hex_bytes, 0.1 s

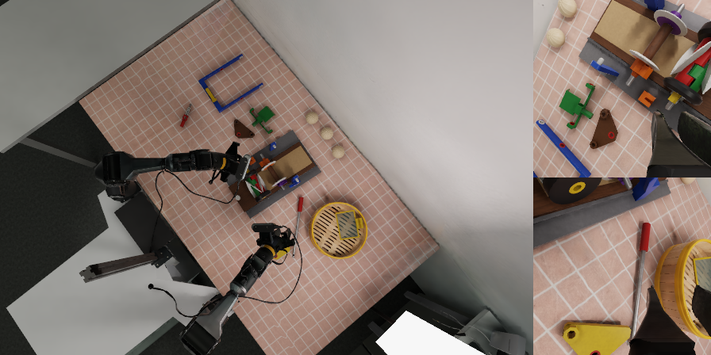R 63 1261 -17, 45 77 46, 86 -51 1, 36. L -90 1219 233, 48 87 15, -34 34 -88, 17. Camera 1400, 0 99 14, 100 0 0

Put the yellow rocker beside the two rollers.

79C77882687F77D87FA317D97C77D481A8017D8D38
